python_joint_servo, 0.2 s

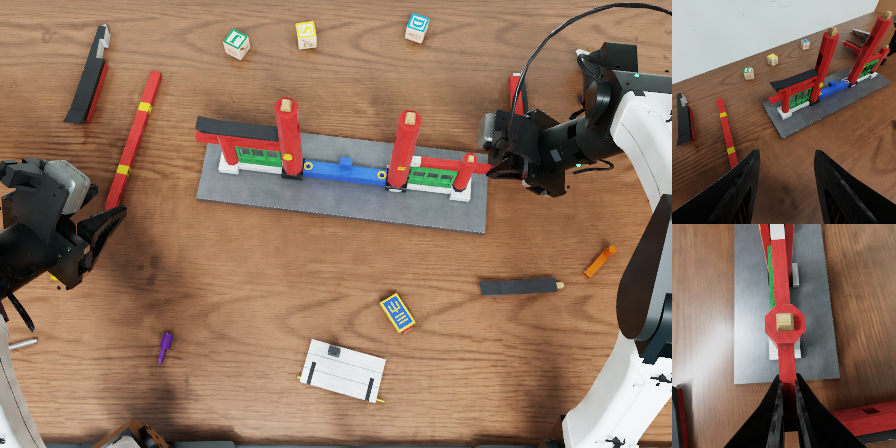R joints -6 117 87 -59 -37 -89, 396 -194 90, 7 58 -81, 99 -12 0, 10. L joints 36 70 52 -45 57 59, 288 293 219, 70 -51 -50, -59 -81 0, 44. Camera 31 37 885, 33 -1 -94, 1 -100 1
right.servo_j([-0.102, 2.049, 1.526, -1.034, -0.645, -1.558])
right.gripper.move(0.010)
left.servo_j([0.625, 1.224, 0.904, -0.793, 0.987, 1.027])
left.gripper.move(0.044)

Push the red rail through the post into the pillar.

right.servo_j([-0.076, 2.048, 1.518, -1.016, -0.691, -1.537])
right.gripper.move(0.008)
